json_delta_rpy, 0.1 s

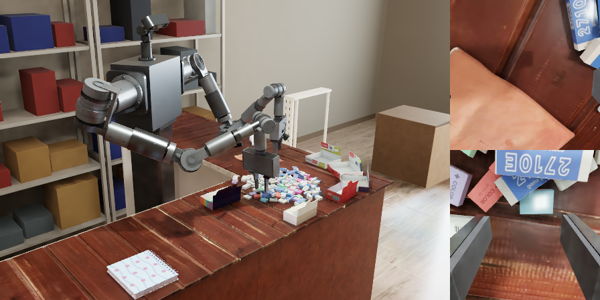R 487 11 58, 3 10 -99, 94 -35 0, 39. L 454 411 79, 0 -2 -100, -1 -100 2, 80. Camera 934 -1681 858, -32 88 -34, 94 34 0

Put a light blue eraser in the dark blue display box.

{"right": {"position": {"x": 0.1, "y": 0.1, "z": -1.2}, "rotation": {"roll": 0.0, "pitch": 0.0, "yaw": 0.4}}}
